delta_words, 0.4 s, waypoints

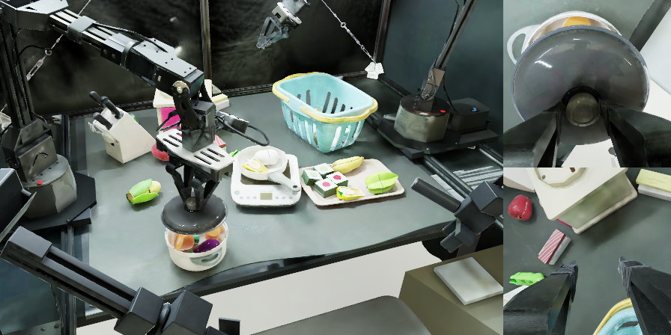R 29 400 1171, -71 70 -5, 31 38 87, 30. L -100 502 645, -1 100 -1, 75 0 -66, 25. Camera 635, 0 56 83, 100 0 0

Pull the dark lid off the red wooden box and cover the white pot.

R right 0 open 1 L down 16 away 1 tipaway 0 close 13
